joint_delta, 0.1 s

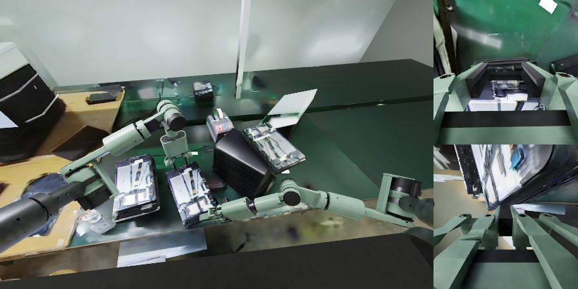R joints 120 -70 -143 -95 73 34 53, 349 22 116, 7 87 -49, -6 -49 -87, 0. L joints 30 97 -44 -61 -42 100 -82, 605 121 125, 2 1 -100, 35 -94 -1, 51. Torso joints 668. Base. Head -6 48. Camera 105 -4 810, 66 -7 -75, -10 -99 0

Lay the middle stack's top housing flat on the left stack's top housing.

R501501522472479528531501 L489497492485493522496501 B500500500
